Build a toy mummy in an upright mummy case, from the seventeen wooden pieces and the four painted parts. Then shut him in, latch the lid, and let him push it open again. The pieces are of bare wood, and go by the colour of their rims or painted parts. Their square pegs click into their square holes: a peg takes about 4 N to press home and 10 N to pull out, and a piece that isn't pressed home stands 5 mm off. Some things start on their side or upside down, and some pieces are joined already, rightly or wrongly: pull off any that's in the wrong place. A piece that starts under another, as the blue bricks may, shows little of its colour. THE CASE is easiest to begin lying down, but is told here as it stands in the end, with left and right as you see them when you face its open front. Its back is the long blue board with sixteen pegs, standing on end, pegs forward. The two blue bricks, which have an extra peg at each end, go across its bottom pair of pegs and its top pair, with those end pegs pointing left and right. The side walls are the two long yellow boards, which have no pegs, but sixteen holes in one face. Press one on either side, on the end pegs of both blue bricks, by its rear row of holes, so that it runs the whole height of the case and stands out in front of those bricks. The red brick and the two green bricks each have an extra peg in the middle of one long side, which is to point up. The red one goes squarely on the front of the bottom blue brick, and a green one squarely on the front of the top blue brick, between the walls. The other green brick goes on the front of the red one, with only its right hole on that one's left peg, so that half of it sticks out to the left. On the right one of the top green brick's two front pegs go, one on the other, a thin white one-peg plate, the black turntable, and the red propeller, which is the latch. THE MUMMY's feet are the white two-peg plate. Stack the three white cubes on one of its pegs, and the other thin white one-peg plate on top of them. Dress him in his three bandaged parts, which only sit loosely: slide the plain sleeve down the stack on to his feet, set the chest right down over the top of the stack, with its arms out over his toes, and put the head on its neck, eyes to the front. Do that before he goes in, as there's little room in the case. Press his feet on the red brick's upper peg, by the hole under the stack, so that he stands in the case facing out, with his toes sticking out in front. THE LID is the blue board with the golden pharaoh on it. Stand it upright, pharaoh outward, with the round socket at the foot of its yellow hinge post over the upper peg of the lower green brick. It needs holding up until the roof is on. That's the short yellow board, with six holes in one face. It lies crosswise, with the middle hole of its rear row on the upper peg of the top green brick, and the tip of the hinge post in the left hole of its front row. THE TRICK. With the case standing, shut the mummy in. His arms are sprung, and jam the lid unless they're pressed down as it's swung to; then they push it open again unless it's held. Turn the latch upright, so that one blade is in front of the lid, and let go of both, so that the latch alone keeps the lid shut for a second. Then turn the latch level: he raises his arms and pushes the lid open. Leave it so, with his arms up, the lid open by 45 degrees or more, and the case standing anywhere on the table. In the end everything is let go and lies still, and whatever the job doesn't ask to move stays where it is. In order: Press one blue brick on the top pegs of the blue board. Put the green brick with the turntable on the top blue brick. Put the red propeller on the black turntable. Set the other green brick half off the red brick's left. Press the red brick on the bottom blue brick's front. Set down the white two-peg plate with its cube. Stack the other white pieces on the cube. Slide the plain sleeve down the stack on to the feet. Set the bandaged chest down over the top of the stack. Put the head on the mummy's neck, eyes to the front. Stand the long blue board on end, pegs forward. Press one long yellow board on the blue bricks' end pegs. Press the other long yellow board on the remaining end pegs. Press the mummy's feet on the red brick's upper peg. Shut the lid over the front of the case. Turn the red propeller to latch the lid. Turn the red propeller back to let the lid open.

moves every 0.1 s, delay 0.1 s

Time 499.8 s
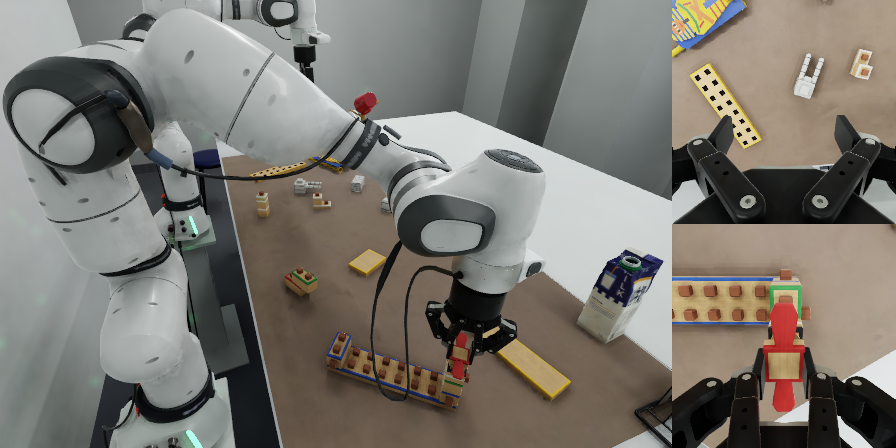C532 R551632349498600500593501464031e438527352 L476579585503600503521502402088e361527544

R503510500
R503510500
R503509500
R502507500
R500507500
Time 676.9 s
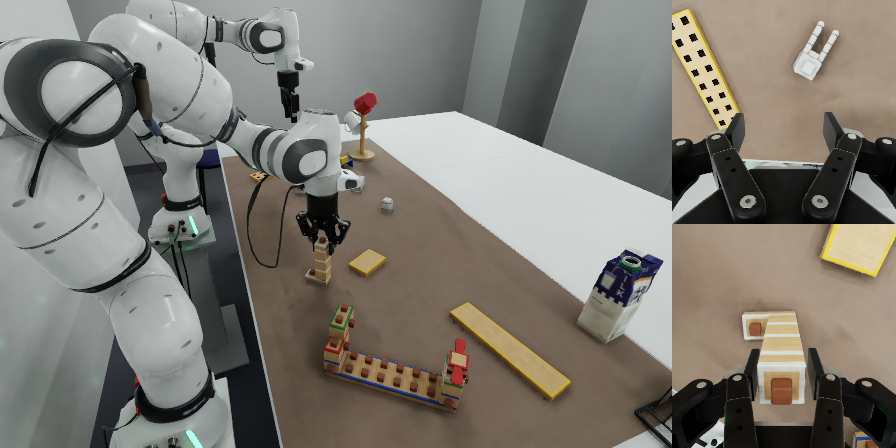C532 R491641437500600500591500459048e418526356 L459598581500600500539500408070e355531522

R500501500500500501533
R500501500500500501520
R500501500500500500507
hold
hold
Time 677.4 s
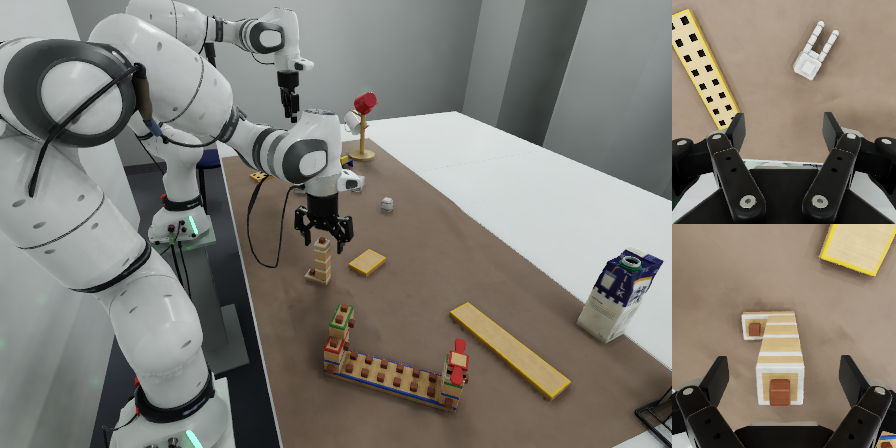C532 R491641436500600500591500459087e418526356 L459598581500600500539500408070e355531522

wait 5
R499485500 L506506499503507500500
R499469500 L512511498505513499500
R506444496500501500500 L522520496508522499500
R514424491499503500500 L527528494511528499500
R531420481500507500500 L530532494514533501500
R546426472500510500500 L531533495515535502500
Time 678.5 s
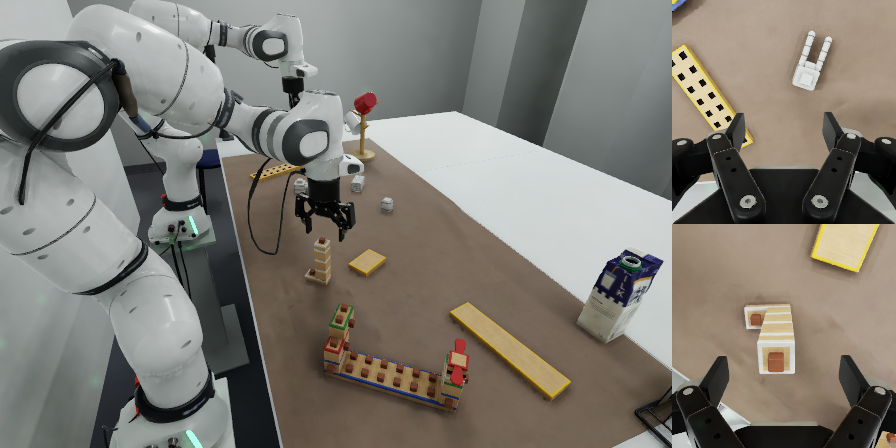C532 R493628436500600500590500457087e415526354 L466603580503600506518505402070e356531523

R562445463499512500500 L532532495516535503500
R572461457498514501500 L533532495516535503500
R578476455496515501500 L533531495516535504500
R582486455495515501500 L533531495516535505500
R585494457495515501500 L534531495516535506500
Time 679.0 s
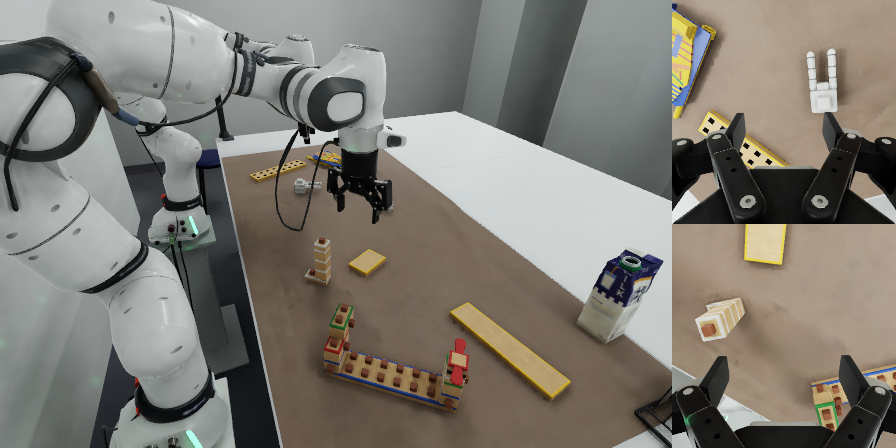C532 R517608420501600504580502439087e418526353 L479616576507597524469525408070e361529529

R586498457495515502500 L535531494516535507500
R586500457495516502500 L536531494516535508500
R586500456495516502500 L537531493516534509500
R586499455495516502500 L538530493515533510500
R586499455495516502500 L541528494515533510500
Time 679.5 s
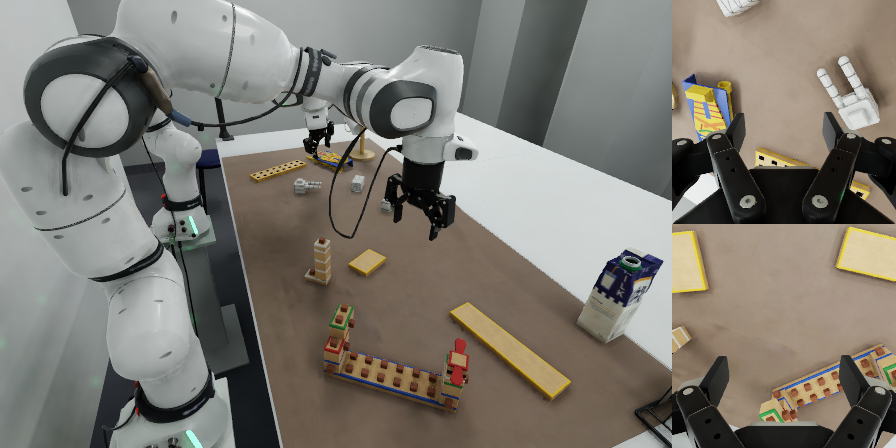C532 R546608405501600505565503424087e435527359 L489629574510591540430536438070e371529538

R586500455495517502500 L544527494515533511500
R586501456495517502500 L546527494514532512500
R585501457495518502500 L545528494514530514500
R585500458496519502500 L544528493515529515500
R573499467497517503500 L545528492515528516500
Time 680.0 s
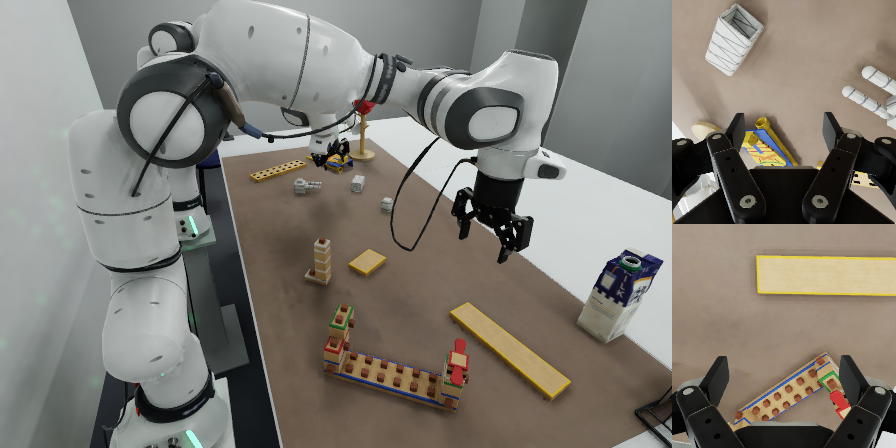C532 R575608387502600502549501413087e455532363 L501640571516583553407530480070e387532553

R560498475498514503500 L545528492516528516500
R539498487498509502500 L546528494517527517500
R523498496498506502500 L546527495518526518500
R511498501499504502500 L540522497516521515500
R505497501499504502500 L535516498514517511500
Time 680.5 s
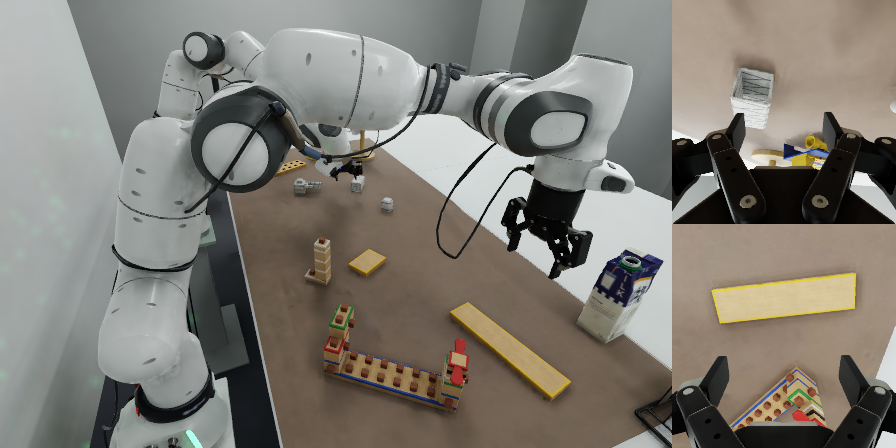C532 R589609380501600501541500409087e470540365 L513653567518576563402507519070e404542564

R503497501499504502500 L526506501510510506500
R503499500499504502500 L519497504507505502500
R503500500499503501500 L515491506505502499500
R504502500 L513488507505502498500
R503502499 L512488506504501498500
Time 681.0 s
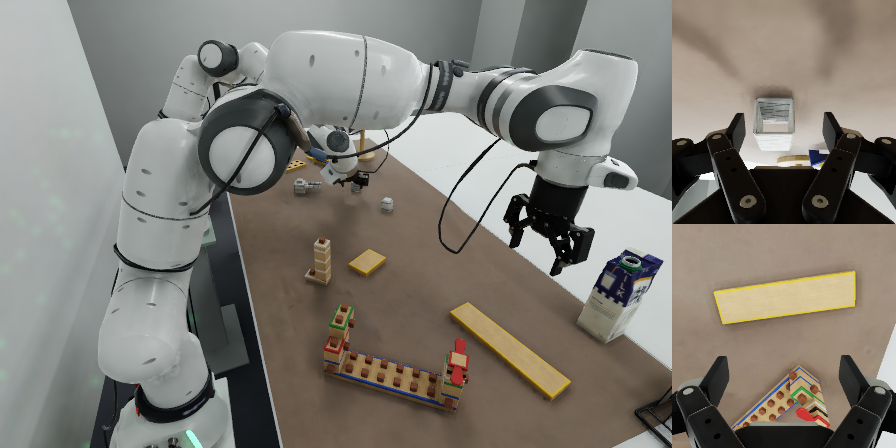C532 R590608381500600501538501408087e471541365 L517656567518574565404500527070e411548565

L508491504503501498500
L505495501
R499499498 L502499501
R498499498
R498499499
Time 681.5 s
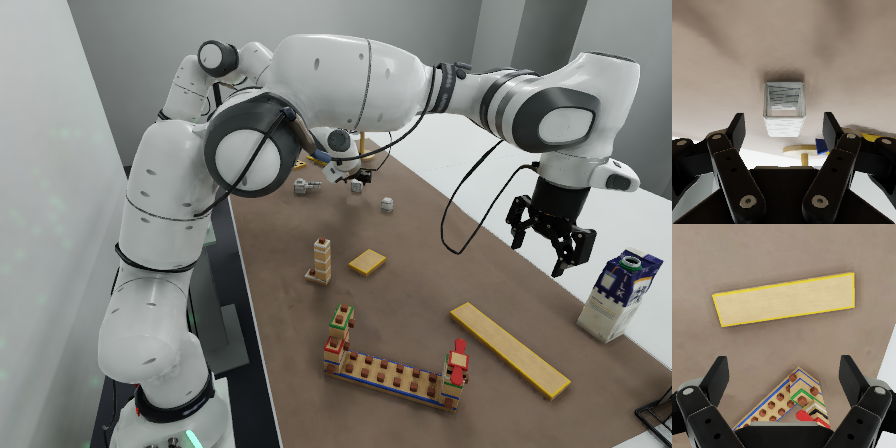C532 R590608381499600500538500407087e472542365 L520654568520571567404500528070e411548565

R498499499
R498499499
R498499499
R498499499
R498499499
R498499499
R498499499
R498499499
hold
R498501499
R498501499
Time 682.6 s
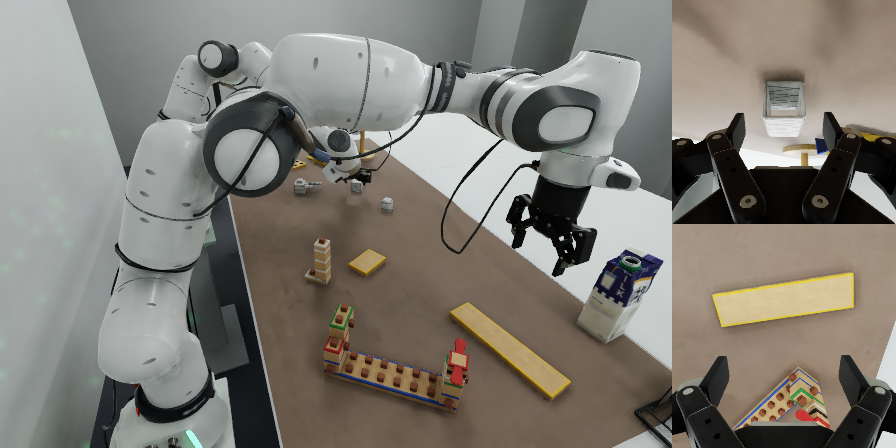C532 R590607381500600500538500407087e472541365 L520654568520571567404500528070e411548565

R498502499
R498502499
hold
hold
hold
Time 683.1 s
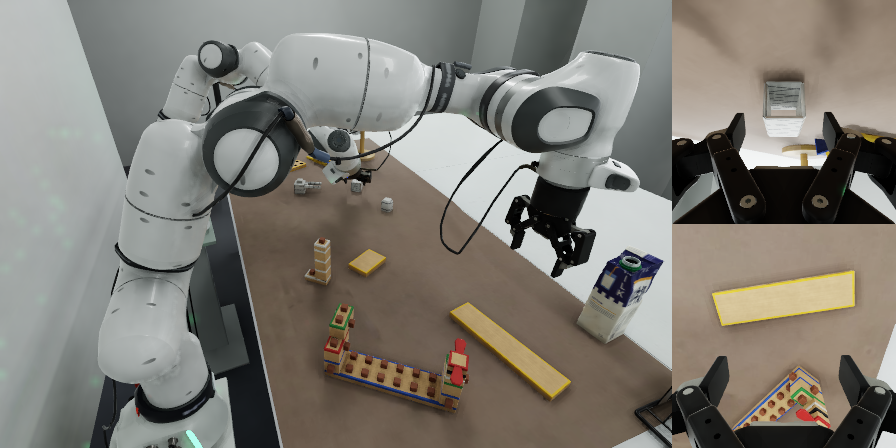C532 R590608380499600500538501407087e472541365 L520654568520571567404501528070e411548565

hold
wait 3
L501506502
R502500501 L501511505500502500500
R502500501 L502515507
L502516507500502500500
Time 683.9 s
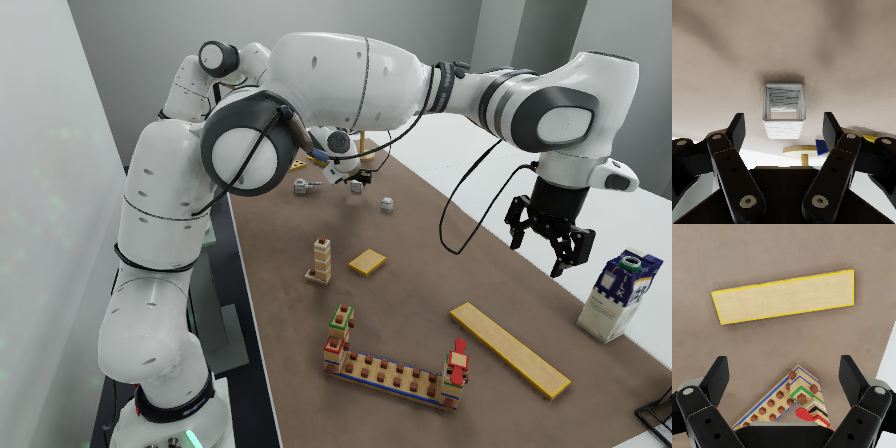C532 R590608380499600500538500407087e472541365 L520656568521571567404501529070e412548565

L502514507
L502511506500502500500
L503509505
L502508505500502500500
L502507505
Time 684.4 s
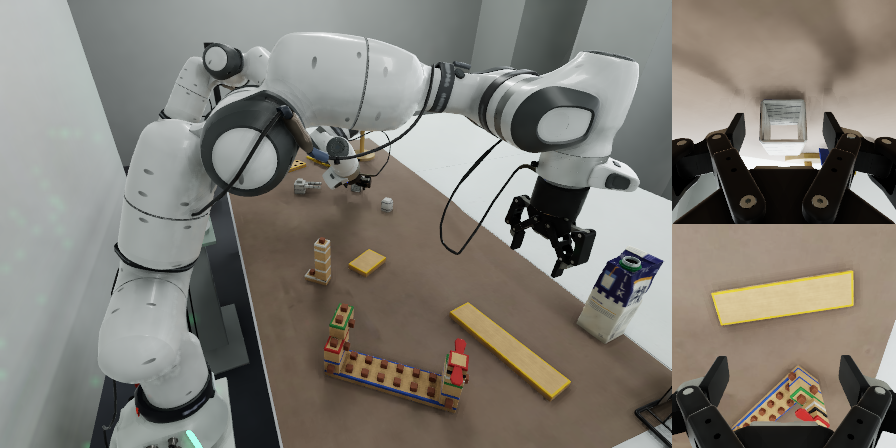C532 R590608380499600500538500407087e472541365 L520661570522571567405500531070e413550567

L502505504
L501503503
L501501502
hold
hold
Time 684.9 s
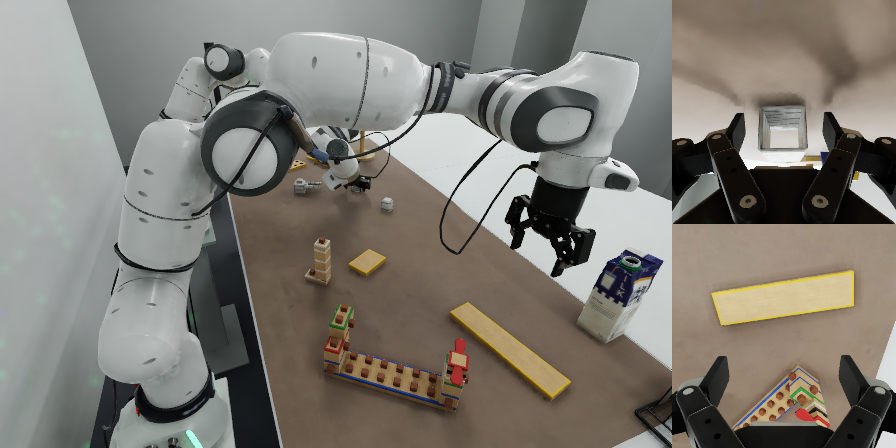C532 R590608380499600500538500407087e472541365 L520662571522571567405500531070e414551567

hold
hold
hold
hold
L500499500500501500460
L500499500500501500460
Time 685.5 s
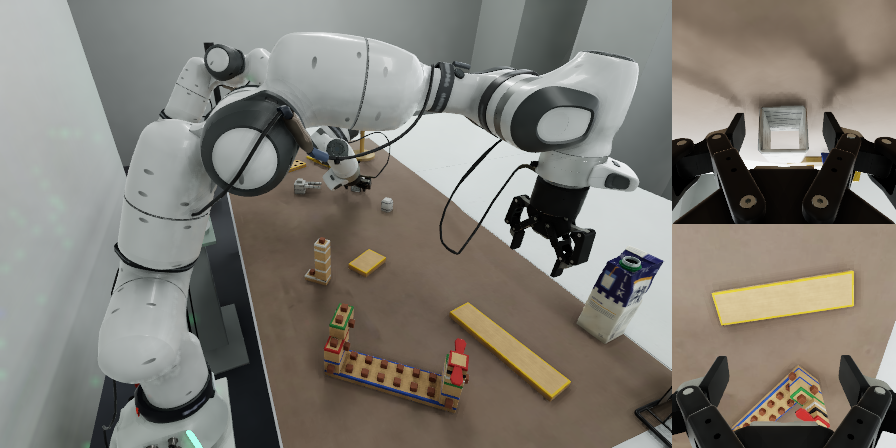C532 R590608380499600500538500407087e472541365 L521663571522571566405500532069e414551567

L500499500500501500460
L499499500500500500460
L499498500500500500460
L499498500500500500460
L499498500500500500460
